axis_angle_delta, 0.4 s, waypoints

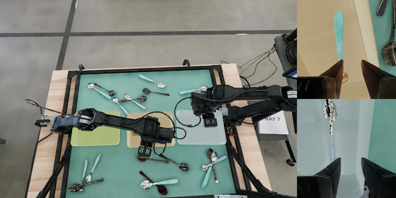R 32 -308 96, 0 -2 -100, 100 -4 0, 30. L -86 1 91, 3 -2 -100, -96 27 -4, 26. Camera -254 4 988, 40 -2 -92, -5 -100 0

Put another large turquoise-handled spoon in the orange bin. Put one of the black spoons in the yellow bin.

right position: 15.0 0.7 -0.3; rotation: -0.02 0.05 1.00 10.8; gripper: 3.0
left position: -10.3 0.2 -1.3; rotation: -0.86 -0.43 0.29 10.0; gripper: 2.6
